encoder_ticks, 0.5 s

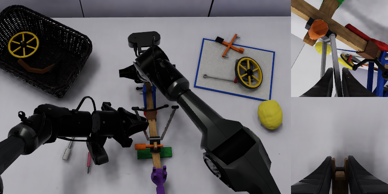R joints 40 146 -132 -11 64 33, 484 16 58, 38 5 -93, 11 -99 0, 18. L joints -19 102 -49 -85 48 -78, 316 27 113, 18 -84 -52, 80 42 -42, 11. Camera 28 14 931, 40 0 -92, 1 -100 0
2501,3713,548,1924,2773,2424,18,1835,3214,1486,1076,2593,1155,11

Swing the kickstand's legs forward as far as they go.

2501,3713,548,1924,2773,2421,0,1796,3162,1528,1093,2551,1376,10
